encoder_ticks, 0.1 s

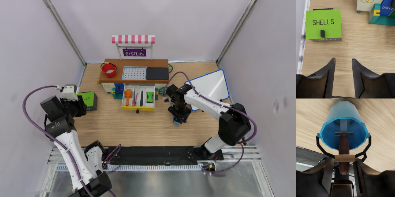R joints 36 92 67 -70 1 -1, 184 -182 91, -5 -7 -100, 59 -81 2, 37. L joints 33 42 55 -50 23 18, 212 374 239, 83 6 -56, 6 -100 -1, 30. Camera -116 13 863, 51 2 -86, -1 -100 -2
2454,3096,2813,1251,2064,2041,37,2423,2526,2676,1474,2313,2253,30

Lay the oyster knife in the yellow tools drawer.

2455,3094,2807,1262,2062,2043,19,2423,2526,2676,1474,2313,2253,30
